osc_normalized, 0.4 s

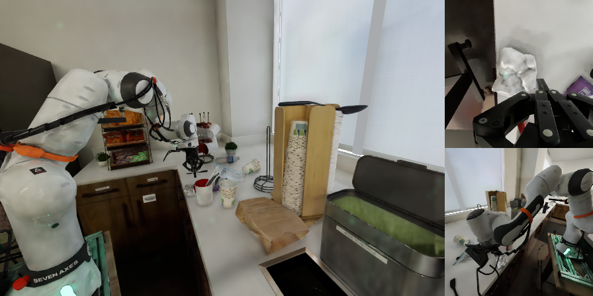R 554 323 86, -5 -17 -98, 97 -25 -1, 0. Camera 138 -567 512, 55 79 -27, 81 -58 -6

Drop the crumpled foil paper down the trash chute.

[0.001, 0.000, 0.006, 0.000, 0.000, 0.000, 1.00]
